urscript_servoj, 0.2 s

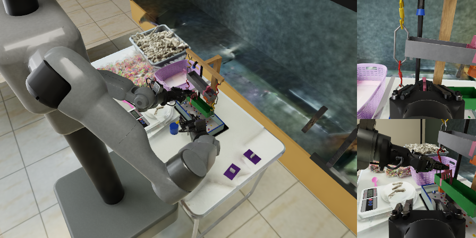R joints -29 39 -48 73 44 22 -34, 442 -74 134, 26 87 -42, 96 -29 0, 45. L joints 48 -76 27 -80 -35 -3 -50, 546 6 170, 94 -1 -33, 1 -100 7, 8. Camera -15 -706 1059, 35 53 -77, 83 -55 0
servoj([-0.5045, 0.6848, -0.8426, 1.2655, 0.7714, 0.3782, -0.5864]) # right
rq_move(127) # right
servoj([0.8442, -1.3203, 0.4786, -1.4003, -0.6028, -0.0438, -0.8757]) # left
rq_move(231) # left

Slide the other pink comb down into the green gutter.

servoj([0.8328, -1.3121, 0.4895, -1.4069, -0.6395, -0.0294, -0.8744]) # left
rq_move(255) # left
